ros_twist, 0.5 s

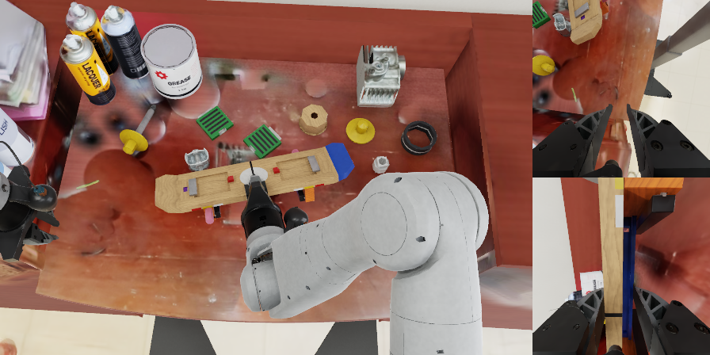R 458 31 70, 85 21 -48, -46 -13 -88, 31. L 311 358 181, 0 -17 -98, -99 -17 3, 28. Camera 103 -12 972, 38 2 -93, 6 -100 0

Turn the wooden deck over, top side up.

right_twist: {linear: {x: 0.001, y: 0.000, z: -0.023}, angular: {x: 0.00, y: 0.00, z: 0.00}}
right_gripper: {position: 0.000}
left_twist: {linear: {x: 0.000, y: 0.000, z: 0.000}, angular: {x: 0.00, y: 0.00, z: 0.00}}
left_gripper: {position: 0.029}
